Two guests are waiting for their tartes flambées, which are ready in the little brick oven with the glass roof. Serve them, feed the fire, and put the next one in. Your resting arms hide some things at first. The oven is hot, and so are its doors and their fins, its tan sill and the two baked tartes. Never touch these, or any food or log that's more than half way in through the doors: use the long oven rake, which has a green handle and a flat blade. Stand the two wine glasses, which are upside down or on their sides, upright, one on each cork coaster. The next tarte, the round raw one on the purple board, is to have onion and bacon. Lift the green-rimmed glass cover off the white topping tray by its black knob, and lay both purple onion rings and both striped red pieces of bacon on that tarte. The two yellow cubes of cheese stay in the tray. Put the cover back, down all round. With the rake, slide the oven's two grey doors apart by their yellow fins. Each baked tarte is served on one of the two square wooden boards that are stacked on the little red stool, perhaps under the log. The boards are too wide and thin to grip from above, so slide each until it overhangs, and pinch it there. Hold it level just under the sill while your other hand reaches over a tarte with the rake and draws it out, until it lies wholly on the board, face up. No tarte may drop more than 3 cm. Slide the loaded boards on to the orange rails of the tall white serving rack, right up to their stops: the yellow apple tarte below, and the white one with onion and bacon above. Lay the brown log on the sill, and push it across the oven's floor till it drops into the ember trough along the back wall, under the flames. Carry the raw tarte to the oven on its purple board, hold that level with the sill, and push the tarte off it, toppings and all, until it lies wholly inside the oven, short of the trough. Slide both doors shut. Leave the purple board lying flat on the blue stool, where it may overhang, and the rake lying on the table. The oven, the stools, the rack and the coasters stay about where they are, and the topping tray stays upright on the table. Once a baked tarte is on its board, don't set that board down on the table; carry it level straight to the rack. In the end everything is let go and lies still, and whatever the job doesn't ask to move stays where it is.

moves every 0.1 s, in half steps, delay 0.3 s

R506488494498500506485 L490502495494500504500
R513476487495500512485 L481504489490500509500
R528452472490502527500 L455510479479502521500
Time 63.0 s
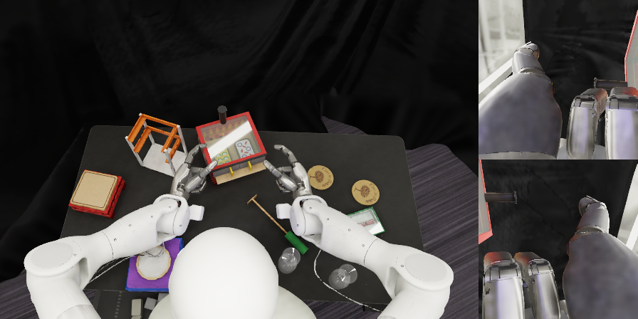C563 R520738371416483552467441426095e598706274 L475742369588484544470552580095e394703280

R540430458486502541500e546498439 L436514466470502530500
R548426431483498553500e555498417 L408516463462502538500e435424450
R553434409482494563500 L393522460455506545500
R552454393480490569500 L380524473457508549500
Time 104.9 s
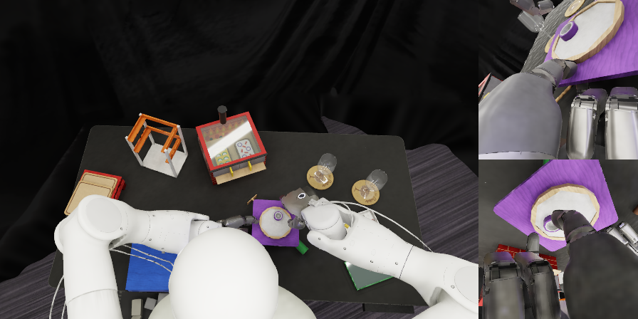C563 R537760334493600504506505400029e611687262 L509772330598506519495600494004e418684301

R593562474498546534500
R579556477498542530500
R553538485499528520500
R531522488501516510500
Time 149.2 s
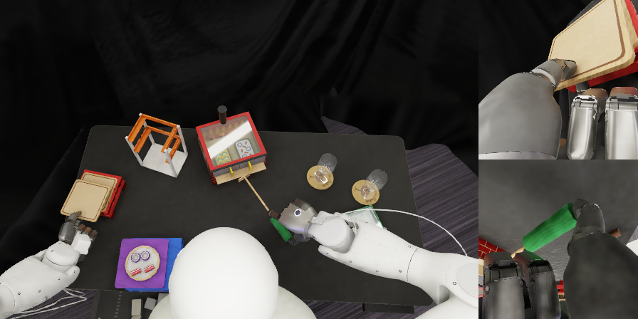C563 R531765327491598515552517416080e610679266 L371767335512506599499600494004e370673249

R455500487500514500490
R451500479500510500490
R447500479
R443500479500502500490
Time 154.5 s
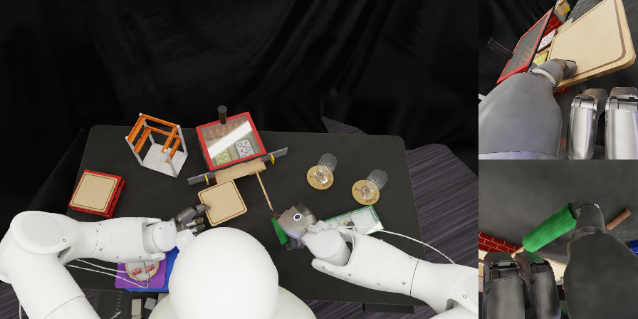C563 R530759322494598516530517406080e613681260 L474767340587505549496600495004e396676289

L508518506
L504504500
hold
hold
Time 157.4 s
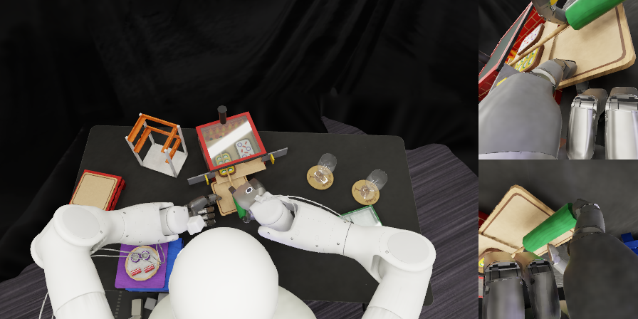C563 R500768344496598517530517406080e588700285 L479777351590506544496600495004e407685296

R519500451
R517502451
R517502451
R516500459e522516467
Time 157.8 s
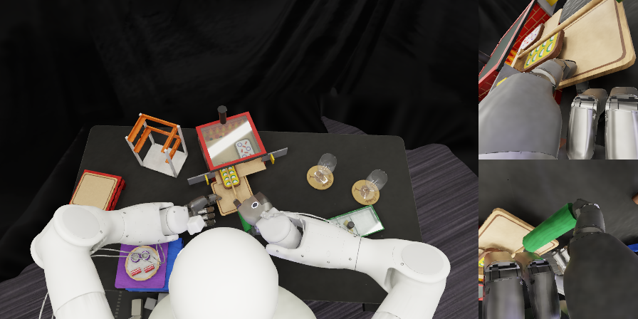C563 R504768332496598517530517406080e596702278 L479777351590506544496600495004e407685296

R512500467e518520469
R510504469
R508502473
R505488490
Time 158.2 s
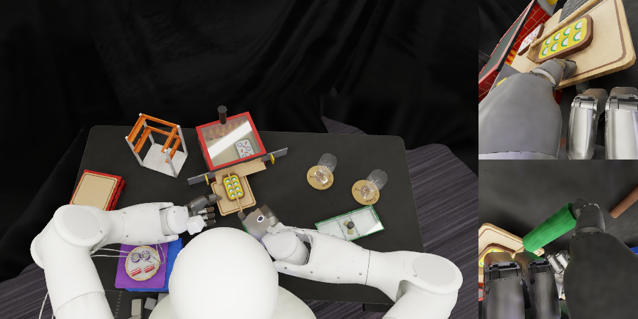C563 R507768324496598517530517406080e600703273 L479777351590506544496600495004e407685296

R502474506e503508490
R529474508e520500473
R556480505
R579478509
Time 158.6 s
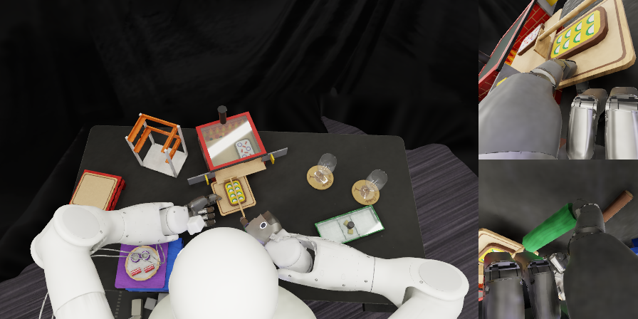C563 R509766320496599517530517406080e603703269 L479777351590506544496600495004e407685296

R589474511
R569480508
R542488505
R520494503
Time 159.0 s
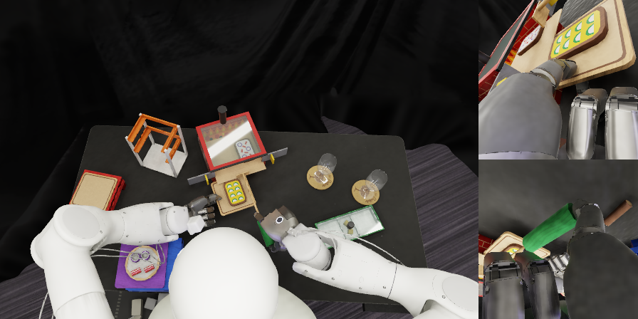C563 R524760322496599516530517406080e610699260 L479777351590506544496600495004e407685296

R504498500
hold
hold
L505500490
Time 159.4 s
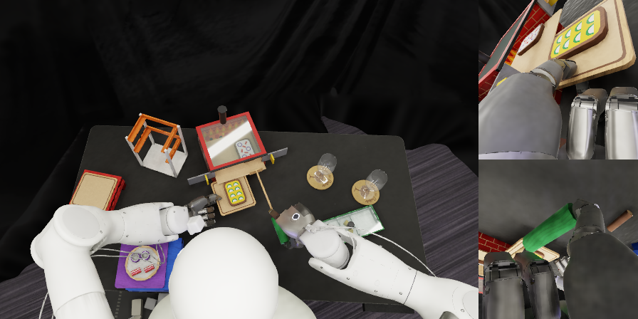C563 R530759323497599517530517406080e614695254 L479777351590506544496600495004e407685296

L509500477
L508498463
L509494451498498500499
L493472456498490500499
L476454463498482498499
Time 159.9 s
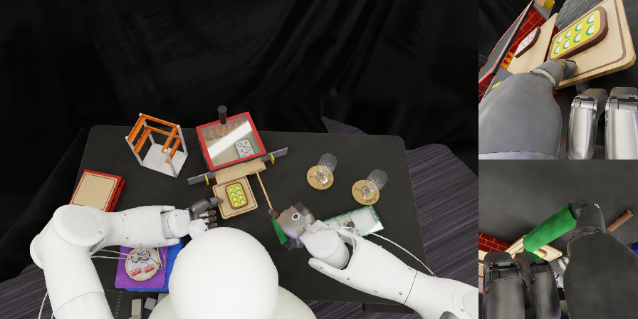C563 R530759323496599517530517406080e614695254 L481777347590506543496600494004e406685295

L452436467500470500499
L432422468500462502499
L409430485500460500499
L390444499502456500499e421488413
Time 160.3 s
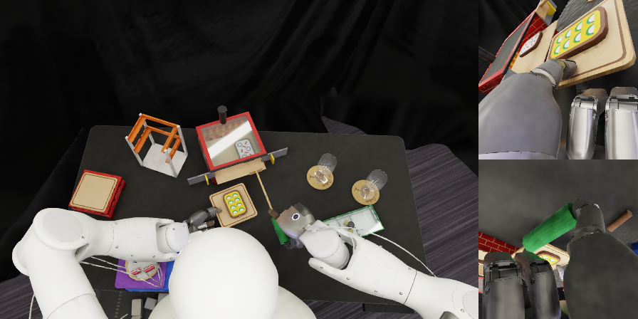C563 R530759323496599517530517406080e614695254 L478770337585506552498600492004e398681291

L379464513502458500499e429498410
L367482526500460500499
L368494532500462500499
L370504538500464500499
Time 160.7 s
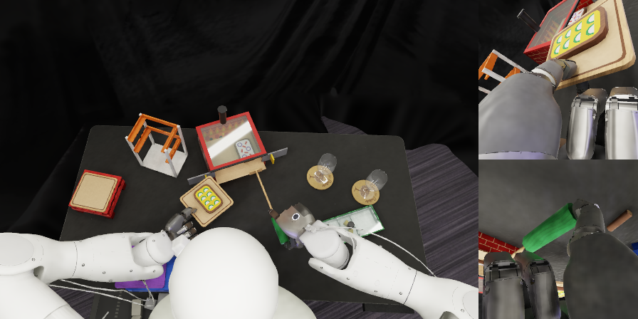C563 R530759323496599517530517406080e614695254 L459757334565506576500600492004e383675276

L378516543500468500499
L390522545500470500499
L414522535500476500499
L432520528500482500499e500514498
